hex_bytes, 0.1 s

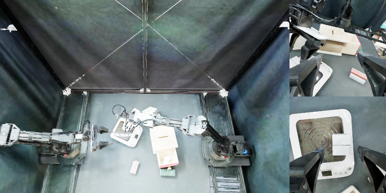R -106 1157 390, -31 94 17, 49 0 87, 59. L -186 1042 265, 99 14 8, 12 -31 -94, 62. Camera 1252, 0 89 45, 100 0 0

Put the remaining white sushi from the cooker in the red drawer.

8078007F38008008000A880080080080080080001E
